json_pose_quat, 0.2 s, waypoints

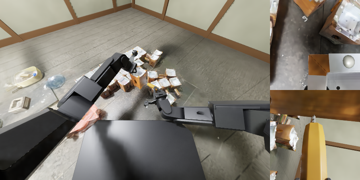R 495 -115 301, 97 22 -14, 11 16 98, 22. L 633 23 322, 24 -49 -84, -63 -73 26, 11. Base. Camera 216 25 769, 50 -1 -87, 0 -100 1
{"right": {"position": [0.495, -0.115, 0.301], "rotation": [0.441, 0.431, 0.620, 0.485], "gripper": 0.022}, "left": {"position": [0.633, 0.023, 0.322], "rotation": [0.206, 0.910, -0.302, 0.198], "gripper": 0.011}, "base": [0.000, 0.000, 0.000]}

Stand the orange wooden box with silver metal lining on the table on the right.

{"right": {"position": [0.497, -0.108, 0.299], "rotation": [0.440, 0.429, 0.620, 0.487], "gripper": 0.000}, "left": {"position": [0.633, 0.023, 0.321], "gripper": 0.000}}
